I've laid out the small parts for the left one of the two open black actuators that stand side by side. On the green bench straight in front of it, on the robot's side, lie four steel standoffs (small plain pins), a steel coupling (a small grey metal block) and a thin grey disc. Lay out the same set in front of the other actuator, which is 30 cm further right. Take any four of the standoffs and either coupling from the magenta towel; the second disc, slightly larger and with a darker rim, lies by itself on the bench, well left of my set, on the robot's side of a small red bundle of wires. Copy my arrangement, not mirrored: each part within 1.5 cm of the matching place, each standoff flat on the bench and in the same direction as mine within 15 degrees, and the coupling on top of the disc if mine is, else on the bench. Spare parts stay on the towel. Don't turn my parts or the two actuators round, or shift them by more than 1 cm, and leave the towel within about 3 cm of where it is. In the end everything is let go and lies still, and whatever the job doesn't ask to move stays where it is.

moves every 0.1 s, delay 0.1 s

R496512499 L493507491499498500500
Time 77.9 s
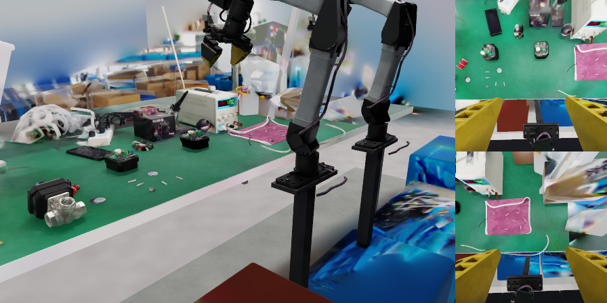C517 R588522643467588533569499573094 L493525542468590531569499572094

R492523497 L485515481498496500500
R490532496500500500500 L479521473496496500500
R486530498501500501500 L476520471496498501500
R485527501501501502500 L475518473496500502500
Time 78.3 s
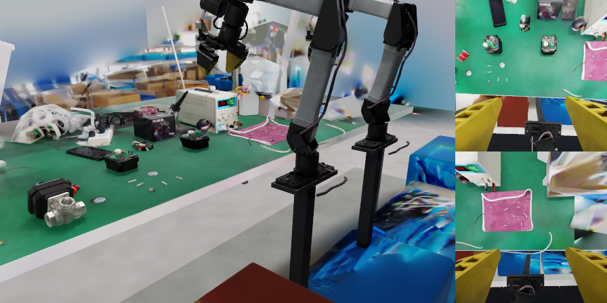C517 R587532641470591528567500574094 L489530535469592525564500577094

R487515504502502503500 L481513483498502502500
R487517503501502502478 L481516484498502500500
R486521502501502502478 L479518482498502499500
R485531499499501500489 L475522475497500498500
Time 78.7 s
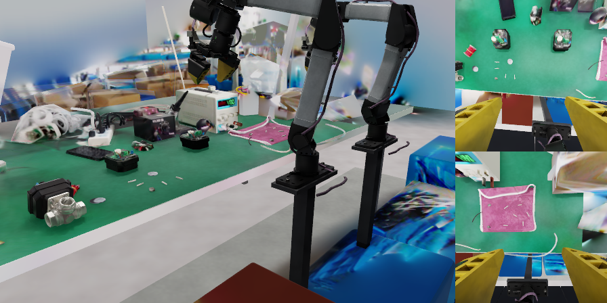C517 R584541640470592526567501574078 L483536526469593521562504578094

R488524501 L480518482
R487523503500502501476 L481518482499502498486
R485526504499502500476 L480518480499501498486
R484535502497501498487 L476522474499500497493
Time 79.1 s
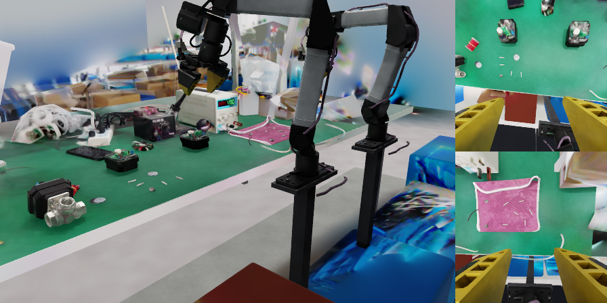C517 R581551638472593523567502575055 L477542518471594516560504580085

R487528502 L481519481
R487528502499501499478 L481519482500501498489
R486528502499501499478 L480519481501501498489
R484535501498501497489 L477523476501499498494
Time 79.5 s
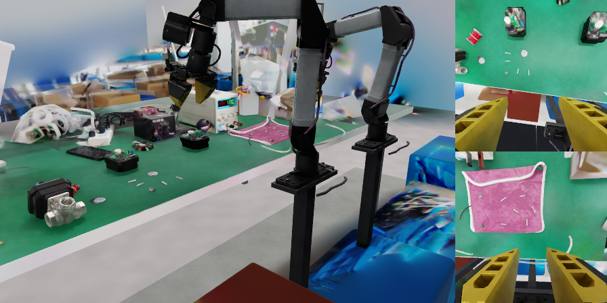C517 R578561637475595518566503575033 L471548510474596513558504581073

R488529502498501498500 L481519481
R488529503499502498500 L480517482502500499489
R488529503499502498500 L479517480502500499489
R486536502499501497500 L475522475502499498495
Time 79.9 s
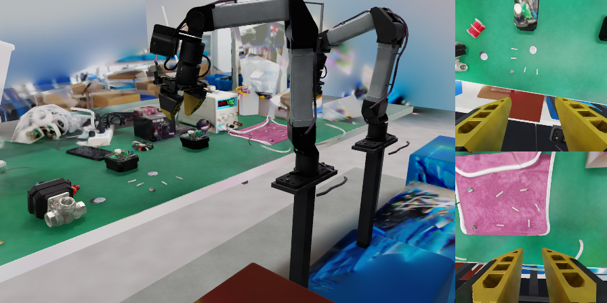C517 R575570637479597515566503575027 L466554503477597512555503583065

R489530501499501497500 L478515481
R491524503 L476512481502500501500
R491520505 L475511480503499502500
R491523505502501500500 L471516475503498502500
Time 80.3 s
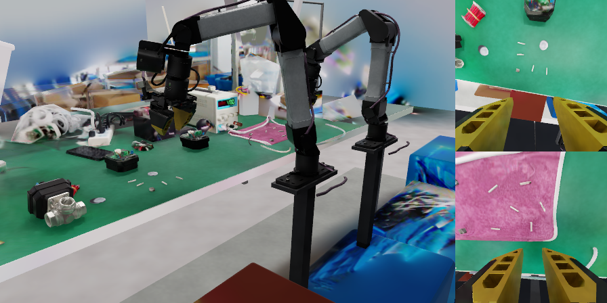C517 R572581636482598512566502576027 L460563494481598511553500585060

R493520503 L477515480503499501500
R495512502 L477516481503499501500
R496504503 L476513482503499502500
R497502502 L475513480503499503500
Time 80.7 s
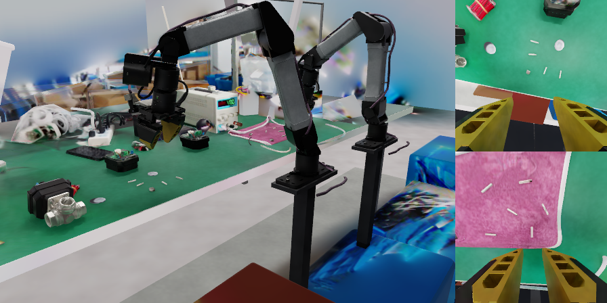C517 R570586637483598513565501576027 L454570486482598511549499587060

R499502501 L479514481502499503500
R500502500 L485509488502500502500
R500502499 L486506492502500503500
R500503499 L485504493502501503500
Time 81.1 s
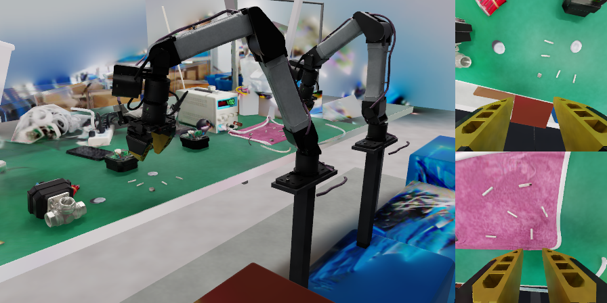C517 R570586637482597514566501575027 L449575480481598511547499588060

R500502499 L486505493503501503500
R501502500 L488506493503501502500
L490506494503501502500
L490504495503501502500
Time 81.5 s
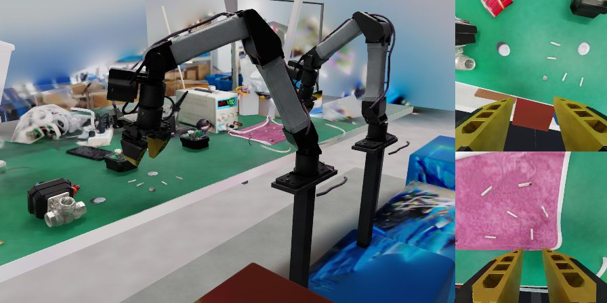C517 R570586637483597514566501575027 L447577478480597511546500589060

L490504496502501502500
L490504496502500502500
L492503497502500502500
L493501498503501502500
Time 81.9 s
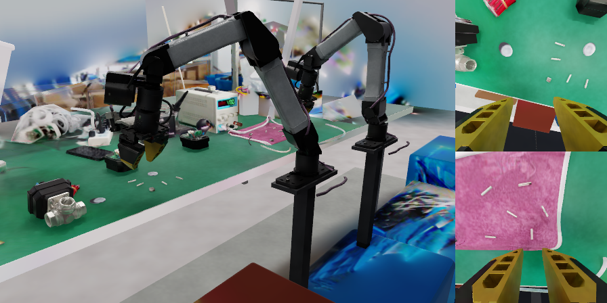C517 R570587637483598514566501575027 L445579476479597511546500589060

L494500498503501501500
L495499500
L496500501
L498500502
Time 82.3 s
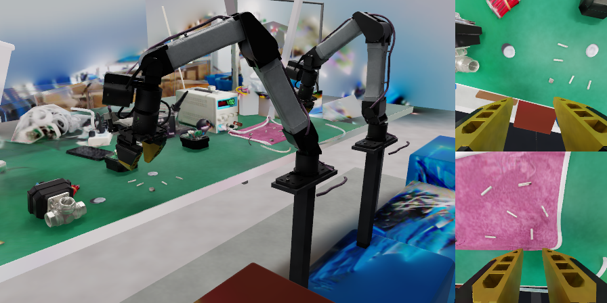C517 R570587637483598514566501575027 L444579475478597511546500589060

hold
hold
hold
hold
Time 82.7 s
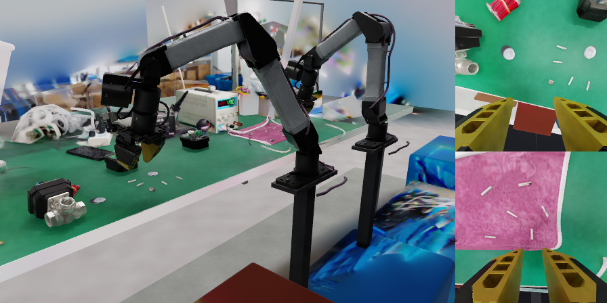C517 R570587637483598514566501575027 L443579476478597513547499588060

hold
hold
hold
hold
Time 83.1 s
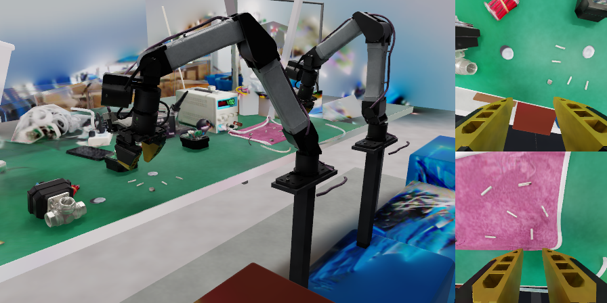C517 R570587637483598514566501575027 L444579476479597514547498588060

R497509502498500498500 L489504497499497501500
R495519504496500495500 L478508495498494500500
R494523505495501494500 L467514493497492501500
R492518507497501496500 L463518492497491501500
R490508509499501499500 L468518493497491500500
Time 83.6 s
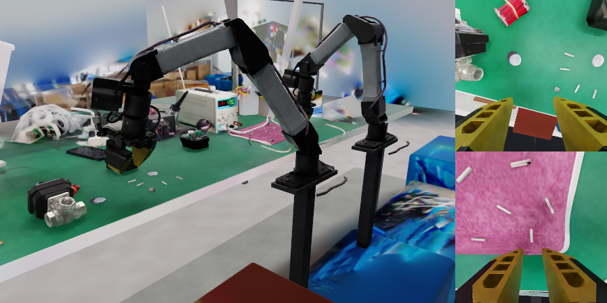C517 R571595636491599507566501575027 L437582474477597513543498590060

R490505509500501500500 L466519494496491501500
R491504508500502500500 L466519494496491501500
R492504507500502500500 L468519494496491502500
R493500506 L479514496496493501500
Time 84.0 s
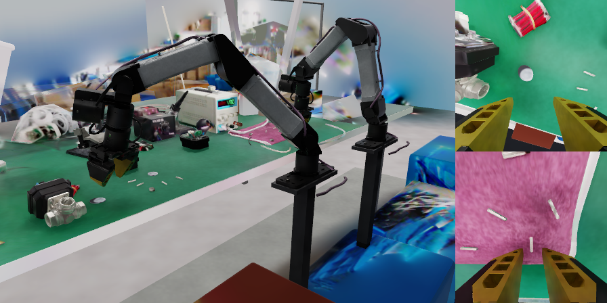C517 R570599637494600505566501575027 L426588472475596510537500593060

R493499506501501500500 L487515497497493499500
R493500506 L489514498498493499500
R493502506500501500500 L488515498498493499500
R493502506 L493515499498494499500
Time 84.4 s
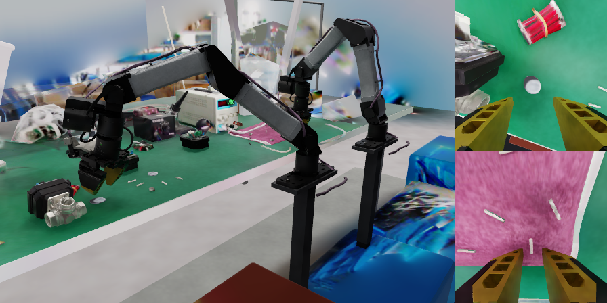C517 R570600637495600504567501574027 L421593471475596508532500595060

R493502506 L495513500498493498500
R493502506 L495510501499493499500
R493502506 L494510500499493499500
R493501506 L495511500499493499500
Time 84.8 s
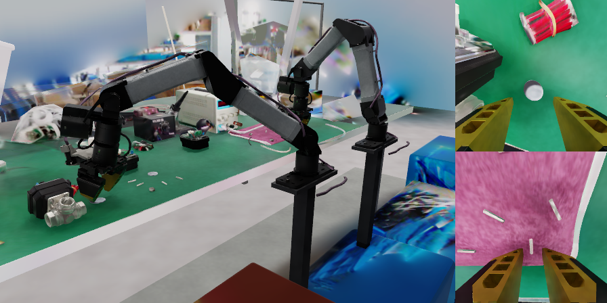C517 R570600637496600503567501574027 L420597471476597508528499596060

R493501506 L495511500499494499500
R493501506 L496511501498495499500
R493501506502501502500 L496508501498497499500
R493501506502501502500 L496505501498498500500
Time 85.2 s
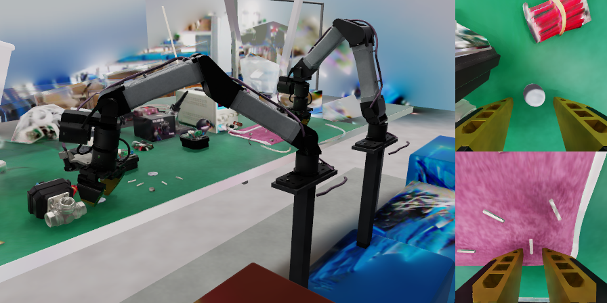C517 R570600637496600503567501574027 L419600471478597509524497597060

R493501506 L496504500497498500500
R493501506502501502500 L498504500498498500500
R493501506 L498504500498498500500
R493501506 L498504500497498500500
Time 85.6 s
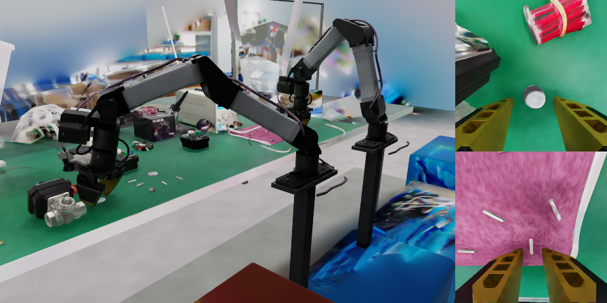C517 R570600637496600503567501574027 L419600471477597508523497597060

R493501506 L499504500
R493501506 L499503500
R493501506 L501504500
R493501506 L502503499
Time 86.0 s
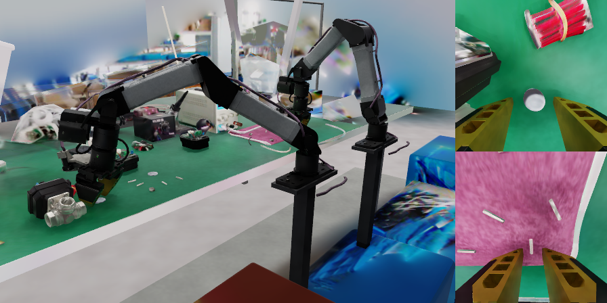C517 R570600637496600502567501574027 L418600471476597506522499598060

R493501506 L503503499
R493501506 L503503499
R493501506 L503503499
R493501506 L503503500
R493501506502501502495 L503503500501500499495
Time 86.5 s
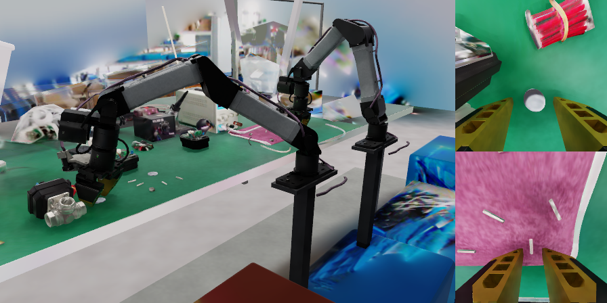C517 R570600637496600502567501574027 L418600471476597505522500598060

R493501506502501502495 L503503500501500499495
R493502506502500502492 L503503500501500499492
R493501505502500502492 L503502501501501498492
R494502505502500502492 L503503501501501498492
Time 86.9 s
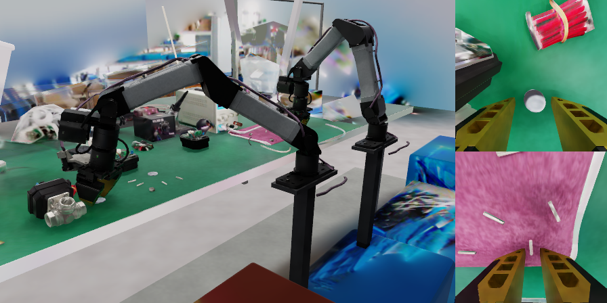C517 R570600638496600503567500574019 L417600471476597505522500598052

R495502504501500502492 L503502501501501498492
R496502503501500501494 L503502501501501498492
R497502502501500501495 L503502502501500498492
R497502502501500501495 L503502502501501498492
